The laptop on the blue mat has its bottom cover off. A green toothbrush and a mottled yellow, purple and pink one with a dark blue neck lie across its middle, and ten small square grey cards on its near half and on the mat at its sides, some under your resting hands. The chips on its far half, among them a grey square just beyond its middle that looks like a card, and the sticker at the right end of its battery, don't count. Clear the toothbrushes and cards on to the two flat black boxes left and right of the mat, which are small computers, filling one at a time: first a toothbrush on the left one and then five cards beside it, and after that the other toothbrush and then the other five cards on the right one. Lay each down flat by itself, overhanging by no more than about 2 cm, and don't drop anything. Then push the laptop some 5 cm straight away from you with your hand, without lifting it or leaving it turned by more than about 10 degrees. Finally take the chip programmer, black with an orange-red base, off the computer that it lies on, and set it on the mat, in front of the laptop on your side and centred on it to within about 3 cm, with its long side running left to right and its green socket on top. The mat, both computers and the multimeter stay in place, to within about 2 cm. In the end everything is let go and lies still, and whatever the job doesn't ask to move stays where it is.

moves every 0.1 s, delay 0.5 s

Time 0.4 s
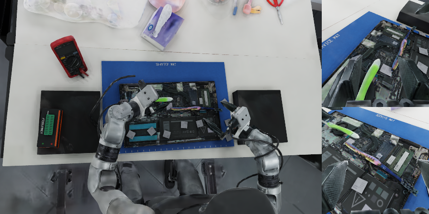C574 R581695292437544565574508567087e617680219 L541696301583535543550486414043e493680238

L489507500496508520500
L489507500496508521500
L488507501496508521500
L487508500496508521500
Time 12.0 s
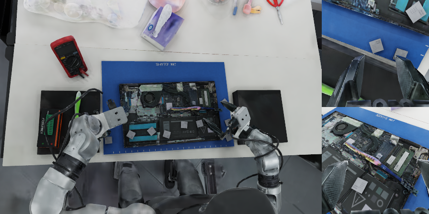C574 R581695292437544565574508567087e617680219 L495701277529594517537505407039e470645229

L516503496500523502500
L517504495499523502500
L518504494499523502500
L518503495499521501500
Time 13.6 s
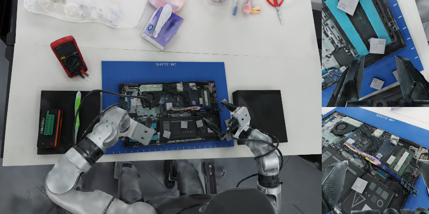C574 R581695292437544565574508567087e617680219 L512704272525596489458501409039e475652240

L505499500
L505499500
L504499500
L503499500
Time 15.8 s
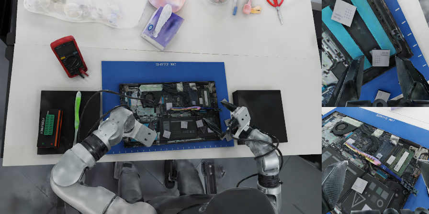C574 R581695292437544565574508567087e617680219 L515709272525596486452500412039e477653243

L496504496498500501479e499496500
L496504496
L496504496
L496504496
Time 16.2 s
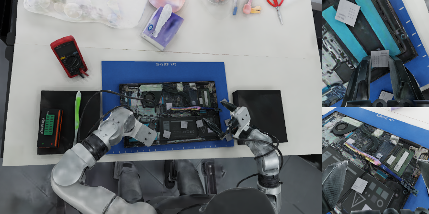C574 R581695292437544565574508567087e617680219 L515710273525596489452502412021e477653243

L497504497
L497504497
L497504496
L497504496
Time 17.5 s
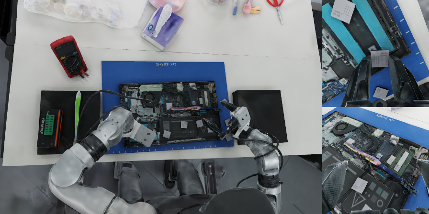C574 R581695292437544565574508567087e617680219 L514707272524596488454500411021e476650242

L476498495501477499490
L475498495501477499490
L474498495501477499490
L472498495501476499490
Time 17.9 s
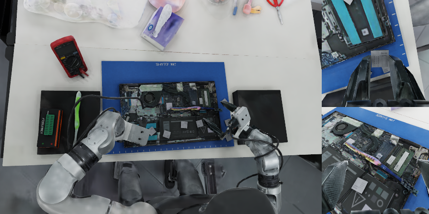C574 R581695292437544565574508567087e617680219 L506700269525596493476499403021e472643235

L474499496501479499490
L477502496501483499490
L480504496501486500490
L487503497500491500490
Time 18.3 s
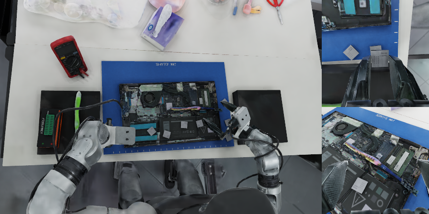C574 R581695292437544565574508567087e617680219 L497700266526597500503499400021e470637227

L490504498500493500490
L490507498500494500490
L490508498500494501490
L490507499500494501490
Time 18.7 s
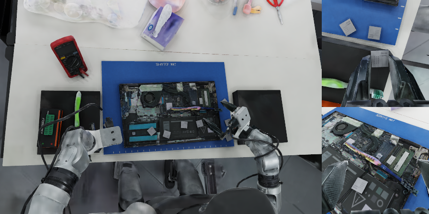C574 R581695292437544565574508567087e617680219 L489700263526596507526500403021e470632222

L492506499500495501490
L493507498499497501490
L496508499
L496507499
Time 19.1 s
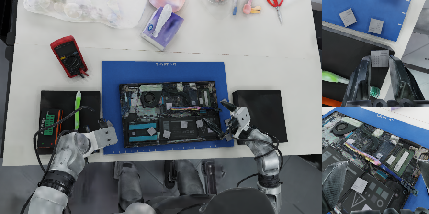C574 R581695292437544565574508567087e617680219 L487702263526596509533500406021e470631221

L495504499500499501514
L495502499500499501514
L496501499500499501512
L495501499
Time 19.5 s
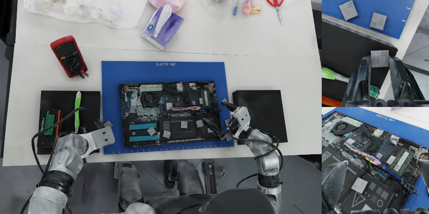C574 R581695292437544565574508567087e617680219 L485704262526596510536500407021e470632221

L495501499
L496501500
L497500500
hold
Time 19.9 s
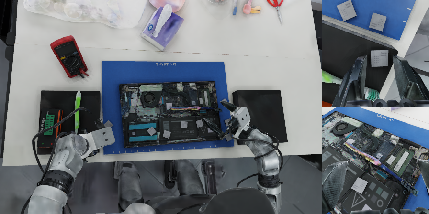C574 R581695292437544565574508567087e617680219 L485705262526596510537499407033e470633221

hold
hold
hold
L501492501
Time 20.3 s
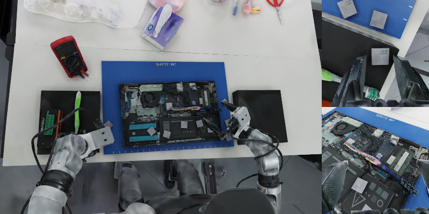C574 R581695292437544565574508567087e617680219 L485705262526596510537500407034e470632221

L502484503500499501500
L509481511498495503500
L516484517497492504500
L520493522495487507500
L520501524494484509500
L518506525493483511500
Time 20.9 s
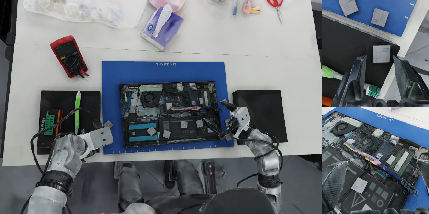C574 R581695292437544565574508567087e617680219 L483704262524597510538501407034e470633222

L513506523494483512500
L505505514495487509500
L502508510496490507500
L502509511498492506500
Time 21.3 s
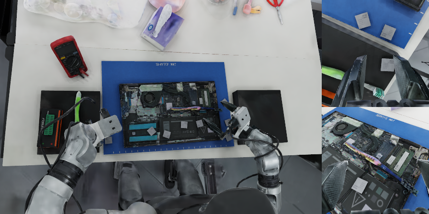C574 R581695292437544565574508567087e617680219 L490700269518598509546499411034e470637227

L506509512499494505500
L504504509500496503500
L502503507501497502500
L503504506
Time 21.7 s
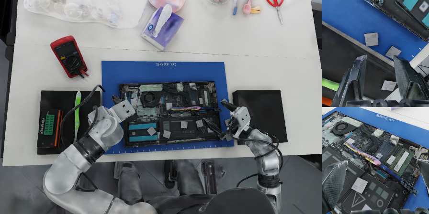C574 R581695292437544565574508567087e617680219 L495702276507600503560498420034e475646242

L505506506501500501500
L505505506e505499506
L504503505e504496505
L506504502
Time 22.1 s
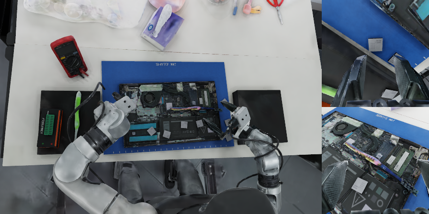C574 R581695292437544565574508567087e617680219 L496706278502600500566499425034e479649246

L505505502
L505502503
L505500502
L506498502
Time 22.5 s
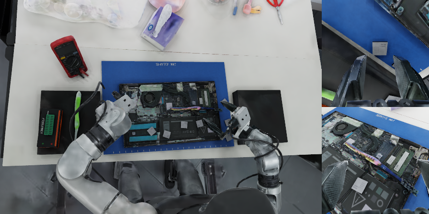C574 R581695292437544565574508567087e617680219 L495708279499600501567501426034e480650248

L505498502
L505498502
L505498502
L504498502
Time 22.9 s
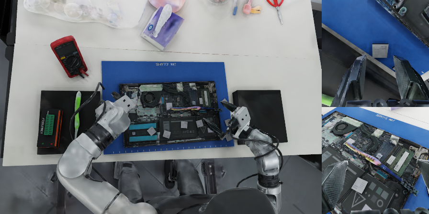C574 R581695292437544565574508567087e617680219 L495710279499600500568501426034e480650248

L504499502
L503499501
hold
hold
hold
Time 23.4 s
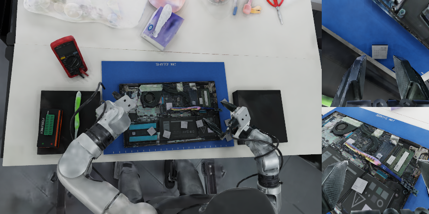C574 R581695292437544565574508567087e617680219 L496710280500600501567501426034e480650248

hold
L499504500500499501500
L498507500
L498510499500498500500
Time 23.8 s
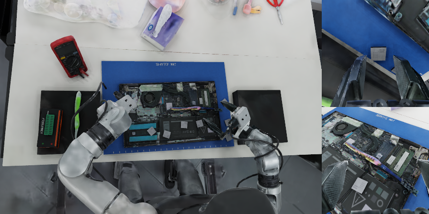C574 R581695292437544565574508567087e617680219 L497710280500600501567500425034e480650248

L498510499
L499507500
L500507500
L499509499
L500509499
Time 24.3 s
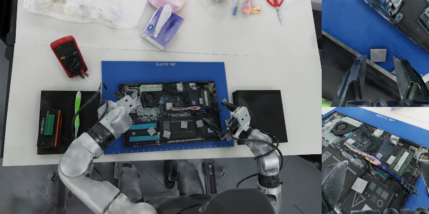C574 R581695292437544565574508567087e617680219 L496711280500600501567501426034e481651248

L499505501500499500466e501497502
L499504500500500501466e501496502
L501504496498500500479
L498503496499499500479
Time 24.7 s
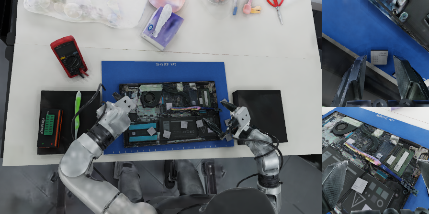C574 R581695292437544565574508567087e617680219 L496714279500600501568500426034e481652248

L498503496498499500479
L498503497
L498503496
L499503497
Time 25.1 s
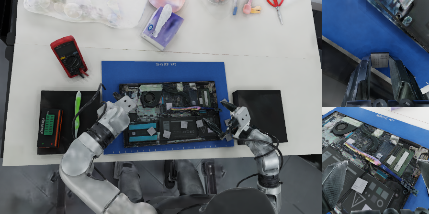C574 R581695292437544565574508567087e617680219 L496715280500600502568502427022e481652249

L499503497
L499503497
L499503497
L499503497
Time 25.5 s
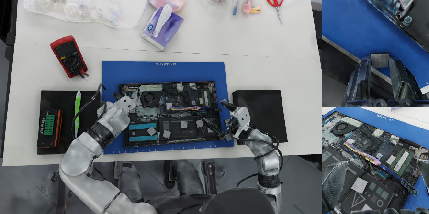C574 R581695292437544565574508567087e617680219 L496715280500600502568502427022e481652249

L499503497
L499493497
L499482496
L498468498500500500490
L498459500
L489465501500501500490
L481475501
L476491503
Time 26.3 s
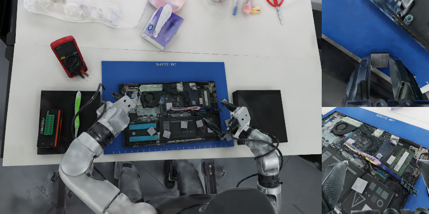C574 R581695292437544565574508567087e617680219 L496713280499600501568501427022e481651248

L478500504
L481504505500502501490
L488502504
L491504503
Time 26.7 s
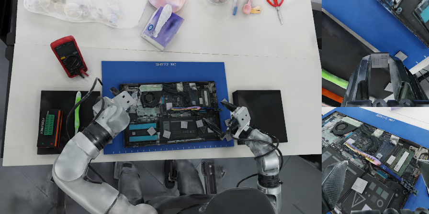C574 R581695292437544565574508567087e617680219 L494701280500600502568501427022e479643247

L493505503
L493507503
L493507504
L495505503
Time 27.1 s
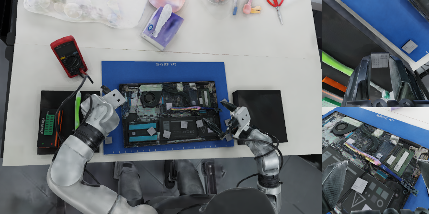C574 R581695292437544565574508567087e617680219 L487700281500600500567500426022e477640245

L497505503
L498506503
L498505503
L499502503502500500514
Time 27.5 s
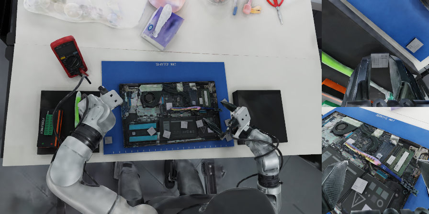C574 R581695292437544565574508567087e617680219 L486702281501600499567499426022e477641245

L499500503502500500514
L500499502501500500512
L500499502
hold
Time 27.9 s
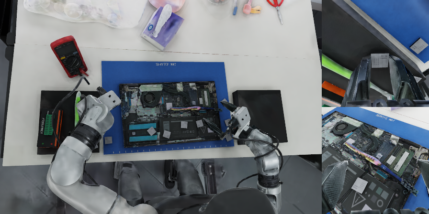C574 R581695292437544565574508567087e617680219 L485705281500600499567499426022e477642245

L500499502
L500499502
L500499502
hold
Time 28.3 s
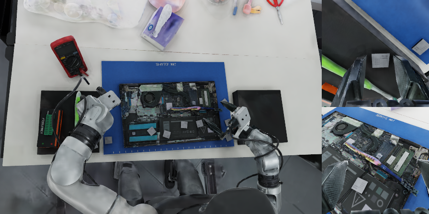C574 R581695292437544565574508567087e617680219 L484705281500600500567500426034e477642245

hold
hold
hold
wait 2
L501492498500501499506
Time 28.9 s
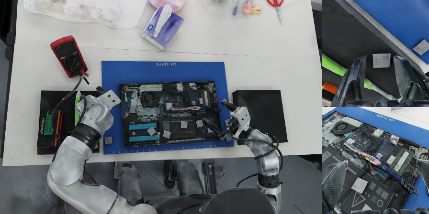C574 R581695292437544565574508567087e617680219 L484705281500600500567500426034e477642245

L502483497501502499506
L506482491501508497500
L509487484501513496500
L513496481502517494500
L516501481502519493500
L518505481502520491500
L519506482502521491500
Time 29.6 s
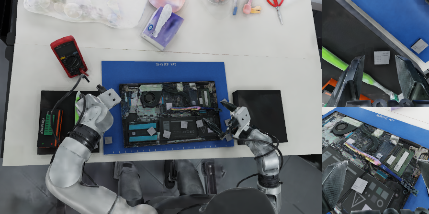C574 R581695292437544565574508567087e617680219 L485701282501600503565501424039e476640244

L518507483502521491500
L517508483502520491500
L513512484502519493500
L510514485502516494500
